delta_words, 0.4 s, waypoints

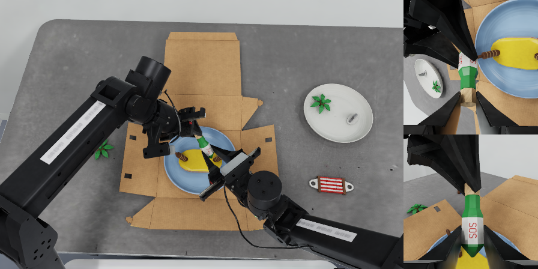R 19 697 303, -62 19 76, 77 0 64, 22. L -11 659 334, 63 77 4, -77 62 14, 16. Camera 848, 0 89 45, 100 0 0

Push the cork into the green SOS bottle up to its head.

R right 1 down 1 tipaway 0 close 22 L near 1 tipaway 0 open 16
